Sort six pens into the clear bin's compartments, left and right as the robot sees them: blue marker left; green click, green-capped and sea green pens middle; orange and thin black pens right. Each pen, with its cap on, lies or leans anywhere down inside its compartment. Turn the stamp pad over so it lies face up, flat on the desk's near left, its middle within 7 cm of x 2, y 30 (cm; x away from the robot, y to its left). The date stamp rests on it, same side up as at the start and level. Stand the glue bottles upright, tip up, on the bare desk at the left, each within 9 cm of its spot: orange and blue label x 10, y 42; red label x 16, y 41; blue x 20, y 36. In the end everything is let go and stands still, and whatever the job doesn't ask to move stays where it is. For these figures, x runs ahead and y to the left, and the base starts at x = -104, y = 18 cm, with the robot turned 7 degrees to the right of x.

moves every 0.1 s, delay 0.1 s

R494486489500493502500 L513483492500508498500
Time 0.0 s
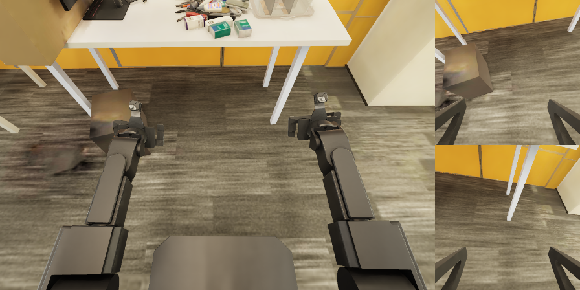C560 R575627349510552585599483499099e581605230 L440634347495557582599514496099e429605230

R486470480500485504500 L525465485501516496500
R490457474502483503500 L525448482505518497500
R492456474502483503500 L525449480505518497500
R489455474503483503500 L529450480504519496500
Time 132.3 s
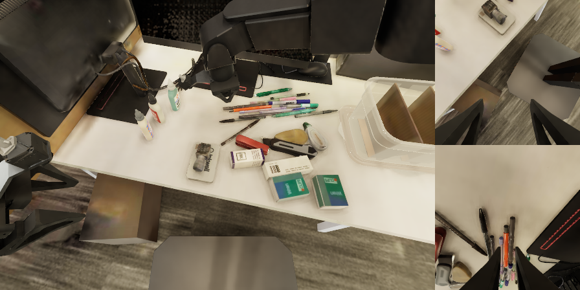C560 R510609348518598509486494599017e562523316 L449580270543587524550500413056e371540206

R502517499500499497500
R498514499
R498516497
R499518496
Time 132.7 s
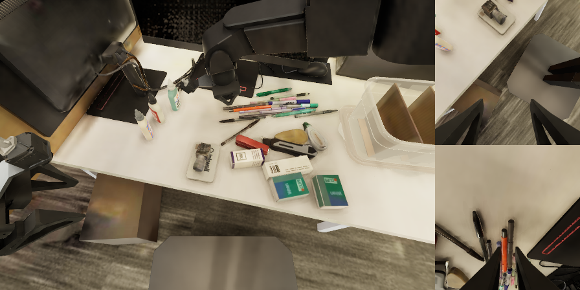C560 R510612349519598510486493599017e560524316 L449580270543587524550500413056e371540206

R499517497
R499515497
R499512497
R500510497
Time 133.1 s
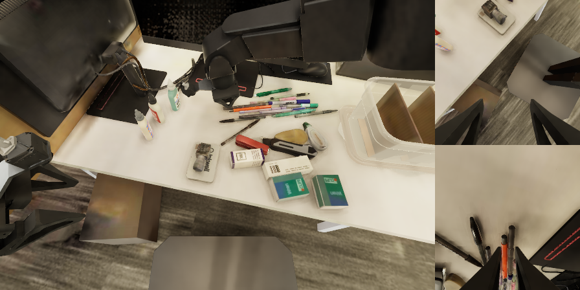C560 R510615349519598509486493599017e559526316 L449580270543587524550500413056e371540206

R499509497
R499509497
R499509496
R499509496
R499507496
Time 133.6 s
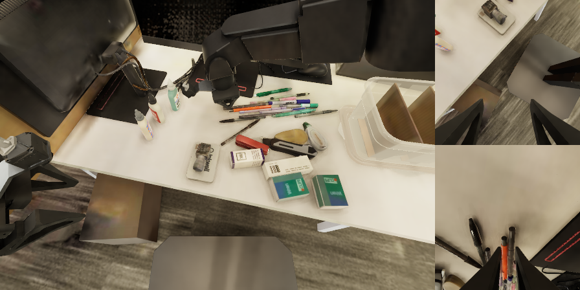C560 R510616349520598509486494599017e559526316 L449580270543587524550500413056e371540206

R500504499
hold
hold
hold
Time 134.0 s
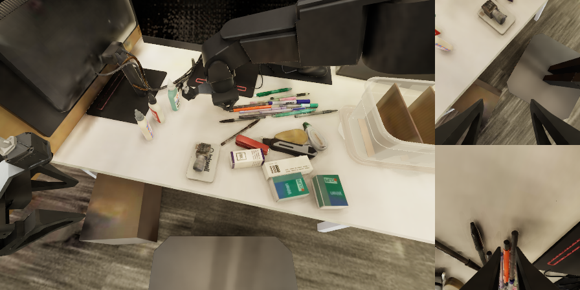C560 R510617348520598509486494599017e558527316 L449580270543587524550500413056e371540206

hold
R495500497500501500482
R489500495500502500482
R490505494499500500495
R494509494
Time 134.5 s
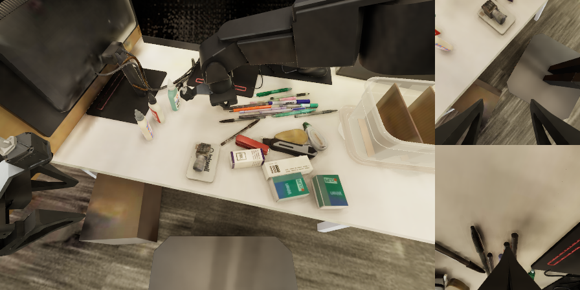C560 R508617348521597509487493599000e557528316 L449580270543587524550500413056e371540206

R501510498
R503509501
R501503504
R500499506
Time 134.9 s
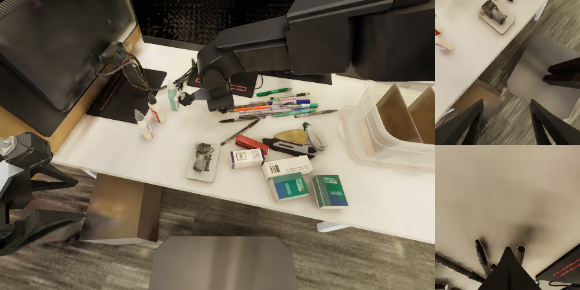C560 R508621347521598508486495599000e556530316 L449580270543587524550500413056e371540206

R499497505500501501518e501502500
R499497503500501501518e503502500
R499499501500501501514
hold
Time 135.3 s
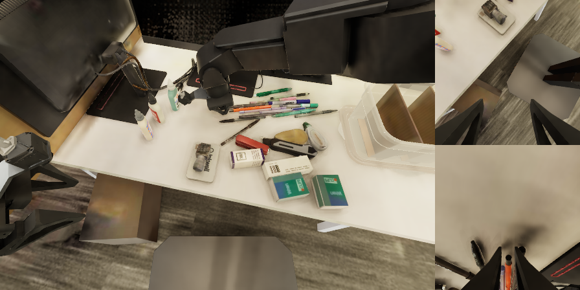C560 R507621347521598508486495599016e555531316 L449580270543587524550500413056e371540206

R501499501
R501498501
R506499502
R512499502
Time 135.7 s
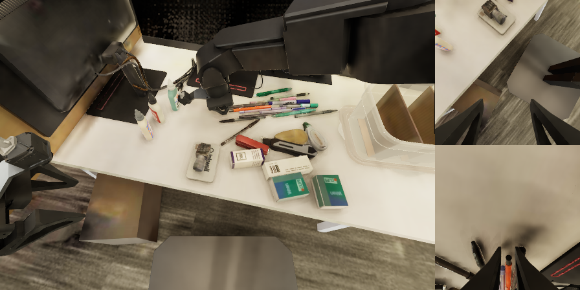C560 R507620347521598508486495599016e556531316 L449580270543587524550500413056e371540206

R517499503
R517498502
R514497501
R514497501
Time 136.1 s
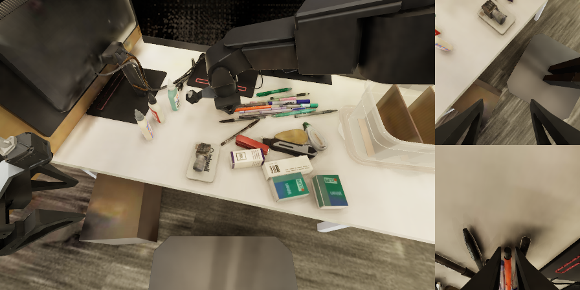C560 R513621348521598508488495599016e560531316 L449580270543587524550500413056e371540206

R508498501
R503498501
R502499502
R502500501
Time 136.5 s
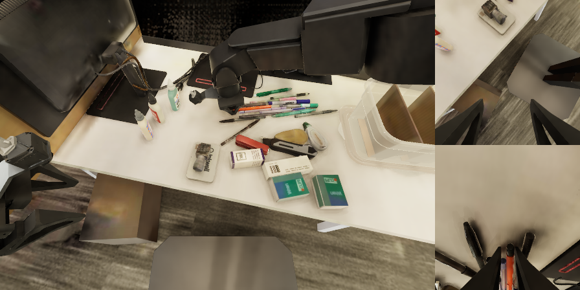C560 R514621348520598507487495599016e562531316 L449580270543587524550500413056e371540206

R502502501
R502503501
R502502500501499499483
R503502500501500499483
R504501499500500499492
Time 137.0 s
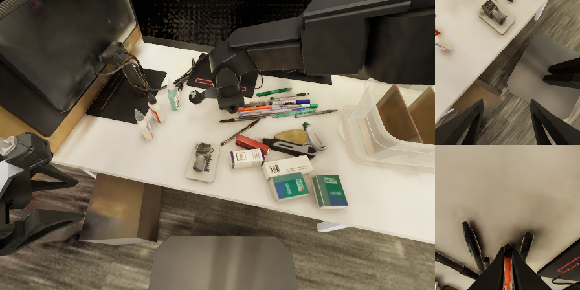C560 R514621348520598508487494599009e562531316 L449580270543587524550500413056e371540206

R503501498500499499492
R502501498500500500492
R501497499
R501493501
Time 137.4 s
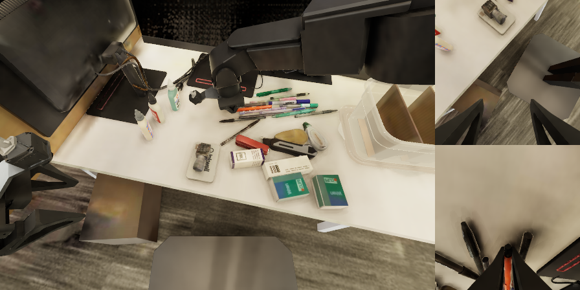C560 R514621349520598509487494599009e562531316 L449580270543587524550500413056e371540206

R501488502
R501484502
R500476504
R500469506
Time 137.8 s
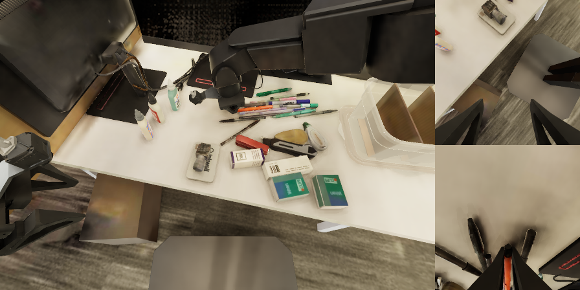C560 R515618348521597507487496599009e562529316 L449580270543587524550500413056e371540206

R499477506
R500488504
R501496501
R501496501
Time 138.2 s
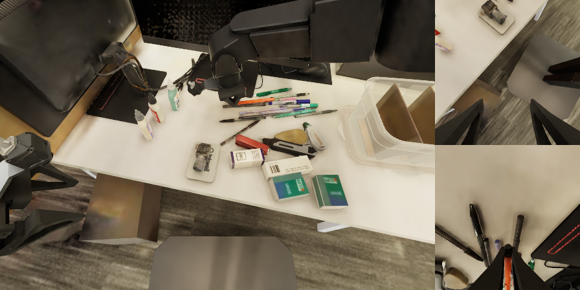C560 R514614349521598508487494599009e563526316 L449580270543587524550500413056e371540206

R501496501
R501496501
R501496501
R501496501
R500497501
hold
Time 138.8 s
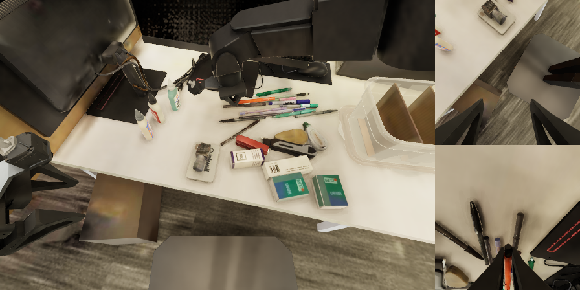C560 R515613349520598508487494599009e565525316 L449580270543587524550500413056e371540206

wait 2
R515488496504503502492
R530475491508506505492
R542467488509505506492
R539468486509505506492
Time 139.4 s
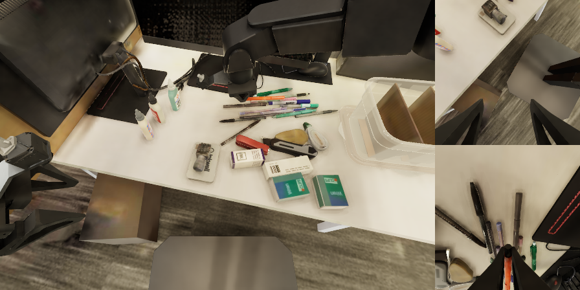C560 R523606348517597515495486599009e576521314 L449580270543587524549500413056e371540206

R531470481509503506492
R530470481509503506492e548480478
R533469483509504506492e548480474
R536468485510505505492
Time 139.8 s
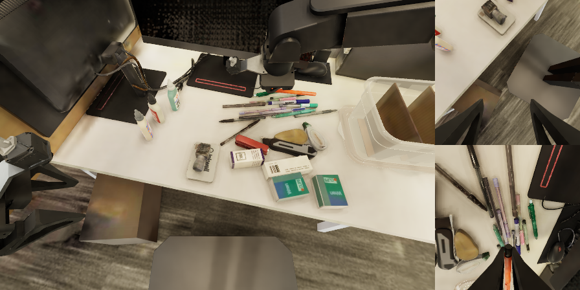C560 R540591344510595529507470595009e601513304 L449580270543587524550500413056e371540206

R536472483508505506492
R534471484509505506492
R531473489509504506492
R529480489506502505492
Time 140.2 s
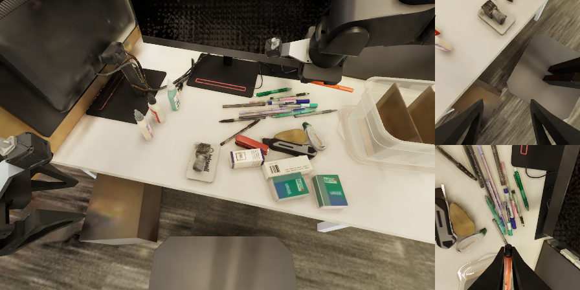C560 R553581339507592539518461590009e617508293 L449580270543587524550500413056e371540206

R525486493505503504492
R527489495503502504492
R530492495502500505492
R533493498502502504492
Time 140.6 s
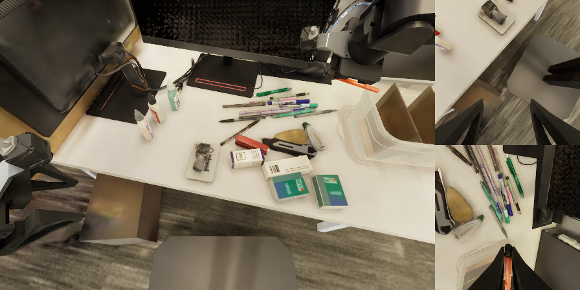C560 R564576336501590543522458588009e629507280 L449580270543587524550500413056e371540206

R534494498502502504492
R534495499502500505492
R537495500502502504492
R540494502502504503492
